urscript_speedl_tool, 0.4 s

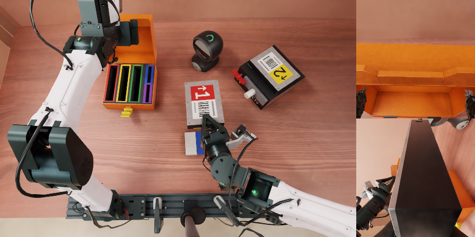R 67 579 183, -28 19 94, 7 98 -18, 26. L -190 548 480, 5 62 78, 100 -1 -6, 91. Camera 787, -2 95 31, 100 2 0

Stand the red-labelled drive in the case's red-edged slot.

speedl(in_tool([-0.010, 0.013, 0.009, 0.01, -0.08, -0.12]), a=5) # right
rq_move(255) # right
speedl(in_tool([-0.007, 0.000, -0.023, 0.00, 0.00, 0.00]), a=5) # left
rq_move(1) # left
